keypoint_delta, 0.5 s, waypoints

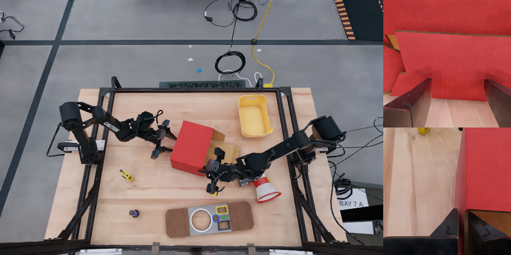R 26 945 227, -78 60 18, 23 1 97, 4. L -90 987 353, 86 45 -22, -24 -1 -97, 49. Camera 1032, -1 91 41, 100 2 0

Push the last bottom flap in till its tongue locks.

R500500500501500507499500498 L512508496501496495503496503
